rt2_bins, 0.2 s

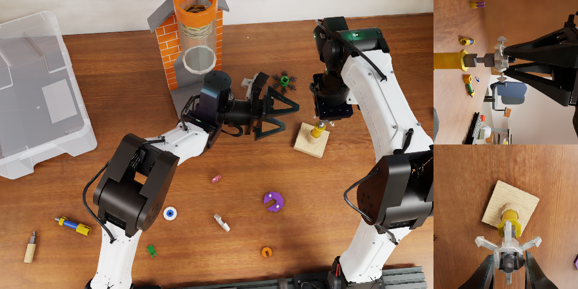R 368 -249 160, -1 -12 -99, -100 3 0, 22. L 366 -160 156, -14 -99 -8, -2 -8 100, 99. Camera 23 29 893, 37 -3 -93, -8 -100 0

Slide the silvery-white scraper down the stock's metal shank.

0 127 128 125 128 128 128 204 128 128 128 128 128 128 1
